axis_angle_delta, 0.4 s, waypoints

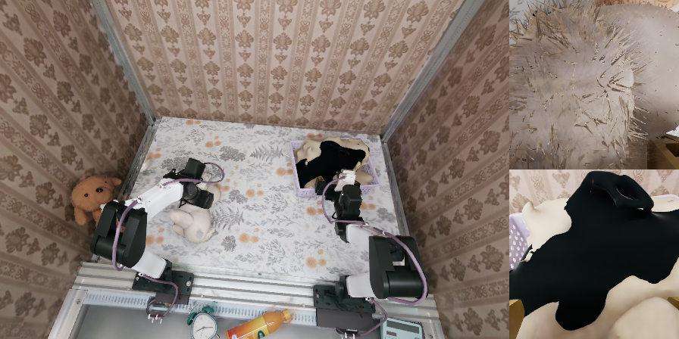R 396 -280 125, 94 3 -35, 2 -100 -4, 97. L 298 231 57, 24 -8 -97, -21 -98 3, 53. Camera -115 -4 962, 54 3 -84, 9 -100 1

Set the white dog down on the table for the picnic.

right position: 0.0 0.0 0.0; gripper: 9.8
left position: 0.1 0.0 0.4; rotation: 0.98 -0.21 -0.01 0.5; gripper: 8.0
